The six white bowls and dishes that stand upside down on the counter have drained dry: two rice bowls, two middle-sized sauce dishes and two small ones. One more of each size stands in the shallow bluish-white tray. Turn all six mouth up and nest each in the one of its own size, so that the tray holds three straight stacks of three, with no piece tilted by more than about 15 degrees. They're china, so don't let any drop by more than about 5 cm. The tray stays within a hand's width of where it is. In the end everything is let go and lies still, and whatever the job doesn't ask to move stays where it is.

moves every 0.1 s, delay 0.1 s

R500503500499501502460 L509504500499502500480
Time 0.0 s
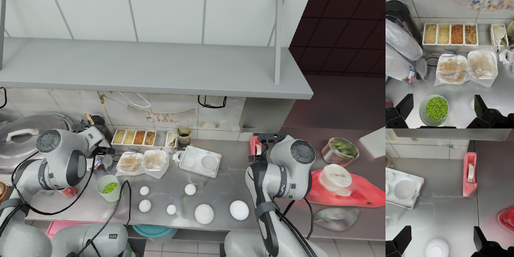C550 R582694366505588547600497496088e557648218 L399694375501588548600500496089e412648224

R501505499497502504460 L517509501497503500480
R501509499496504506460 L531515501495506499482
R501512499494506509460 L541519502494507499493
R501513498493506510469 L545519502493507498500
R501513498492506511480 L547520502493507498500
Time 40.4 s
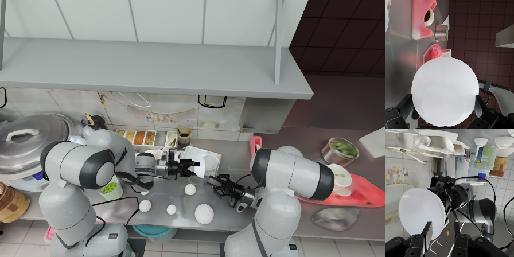C550 R523738363407489536463510408035e571629316 L515735377600506501506400504088e417629322

R502499501 L501499498
hold
hold
hold
hold
hold
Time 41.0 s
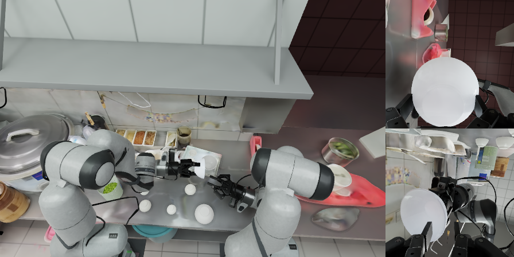C550 R524738363408489537462511408035e572630316 L515735377600506501506400504088e417629322

hold
hold
R488499504
R477499506500499498500
R471499508
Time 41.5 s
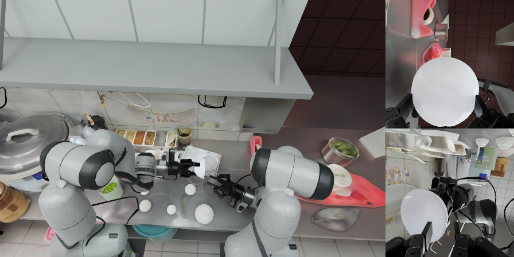C550 R523738364408489537462511408035e571630316 L515735376600506500506400503088e417628322

R470499507
R479501504
R487502503498500498500
R494503501498501498500
R498504501497501497500
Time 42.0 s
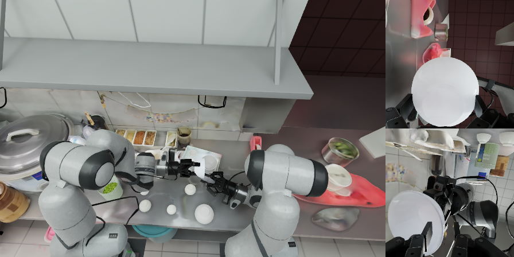C550 R515736366407488535464512408035e567629316 L515735377600506500506400503088e417628321

R499504500497501497500
R499504500497501497500
R498503500497501498500
R498503500497501498500
R498501499498501499466
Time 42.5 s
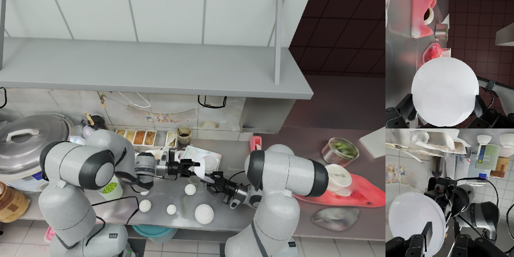C550 R515737366407489535464512408035e567629316 L515735377600506500506400504088e417628321

R499500498498500499466
R500499499499500500469
R501499500500500500479
R502500500500500500489
R501500499500500500495
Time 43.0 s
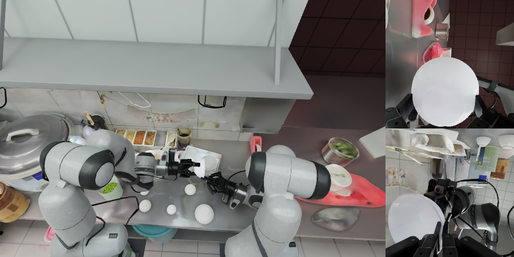C550 R514737366407491536463511408005e567628314 L515735376600506500506400504088e417628321

R501501499500500500495
hold
hold
hold
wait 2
L500500501501499500514
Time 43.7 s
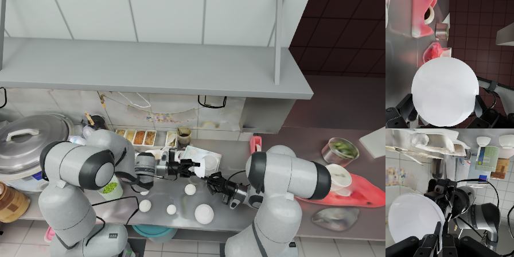C550 R514737366407491536463511408005e568628314 L515735376600506500506400504088e417628321

hold
hold
hold
hold
hold
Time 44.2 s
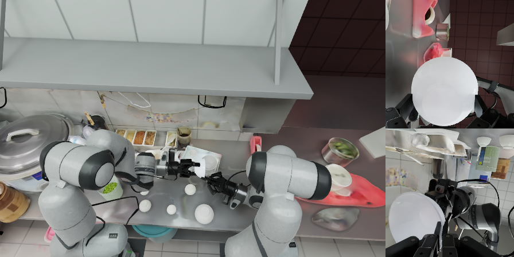C550 R515737366407491536463511408005e568628314 L515735376600507500507400504089e417628321

hold
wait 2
R502500497 L495498500
R505501496 L489498500
R511501494 L479497499
R516502494 L470497499
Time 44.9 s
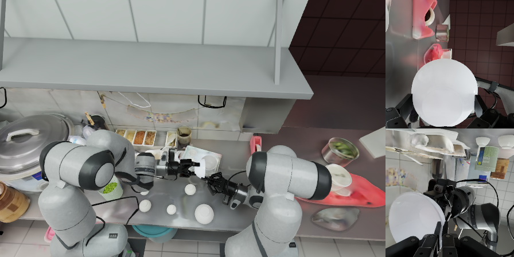C550 R515737366407491535464511407005e568628314 L514735377600507501507400503089e417628321

R516503500501500497496 L468501496500502503488
R514503507502499495496 L470507492500504506488
R511505515503497489496 L469514490500507511490
R510506521505495484496 L466520489499508516500
R510505527505493480496 L460526491499509521500
